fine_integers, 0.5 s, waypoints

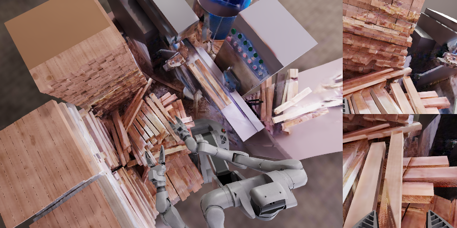R 489 281 -36, 75 24 -62, 40 -91 13, 55. L 290 465 147, 95 -1 -33, 10 -94 33, 119. Camera 310 341 1208, 18 -5 -98, -24 -97 0
48869,28101,-3578,-26930,-6585,-13393,5536,28988,46491,14683,23603,4143,16789,11880

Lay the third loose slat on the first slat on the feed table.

48622,28805,-4610,-26921,-6574,-13384,5638,28986,46486,14675,23634,4150,16769,11874
